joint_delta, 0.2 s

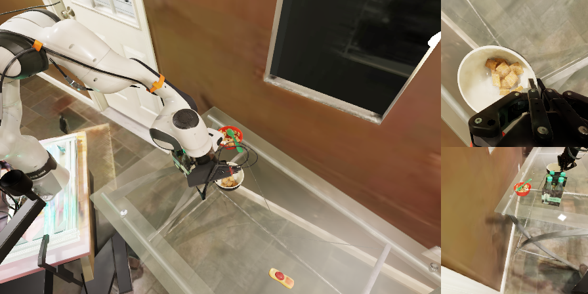R joints -3 27 -20 -117 28 153 -123, 601 -245 103, 23 -4 -97, -96 15 -23, 6. Camera 448 -731 949, 21 58 -79, 94 -33 1

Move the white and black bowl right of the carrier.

R518472483472481488525494
